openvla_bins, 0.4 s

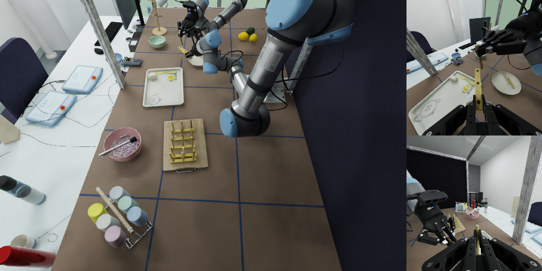R -138 -614 1263, -46 84 -29, -88 -39 27, 8. L -83 -499 1278, -44 -11 89, 80 -50 34, 18. Camera 1015, -1 -57 -82

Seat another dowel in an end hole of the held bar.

121 136 129 129 129 127 1 128 128 128 128 128 128 1
